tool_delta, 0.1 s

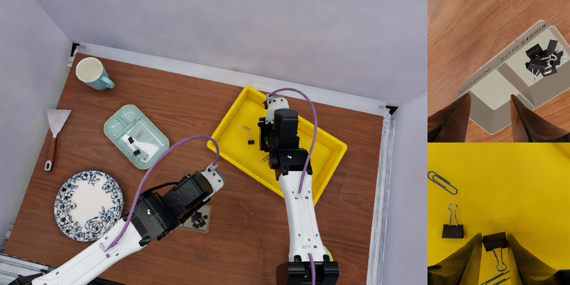R 163 833 198, -7 81 58, 99 1 11, 20. L -84 769 -2, 22 95 22, 64 3 -77, 33. Camera 882, 0 98 21, 100 0 0

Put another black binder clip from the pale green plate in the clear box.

R517455414505504490480 L489415512518509458501
